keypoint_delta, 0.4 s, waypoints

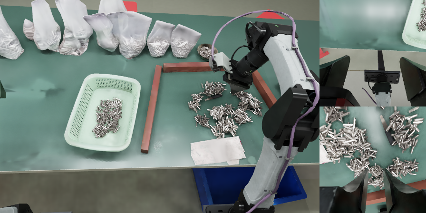R 325 606 435, -29 96 2, 10 1 100, 26. L -365 419 252, -4 89 46, 100 1 6, 87. Camera 736, 8 87 49, 100 -9 0

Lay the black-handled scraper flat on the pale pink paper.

R426575511588509500551509487
